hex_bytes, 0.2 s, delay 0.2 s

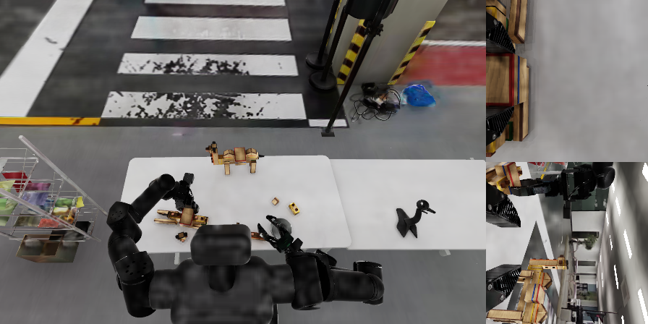R 117 1182 413, -67 1 74, 74 -1 67, 47. L -271 1337 527, 0 100 2, 99 0 -15, 63. Camera 1429, 1 85 53, 100 -2 0

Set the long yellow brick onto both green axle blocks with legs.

8008008008008008008117FF7FF80C8048007EB800
